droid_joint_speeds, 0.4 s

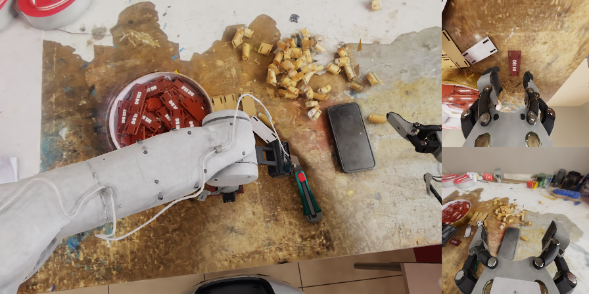R joints -86 -76 121 -126 -48 -26 59, 462 -341 225, 93 27 -24, 27 -96 -3, 120. L joints -9 -81 19 -81 4 -18 -68, 394 -3 46, 0 -1 -100, -100 1 0, 46. Camera 239 27 820, 29 -3 -96, -12 -99 0

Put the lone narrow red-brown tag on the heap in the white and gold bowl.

[0.00, 0.00, 0.00, 0.00, 0.00, 0.00, 0.00, 0.00, 0.03, -0.02, 0.01, 0.01, 0.02, 0.01, 0.02, 0.61]
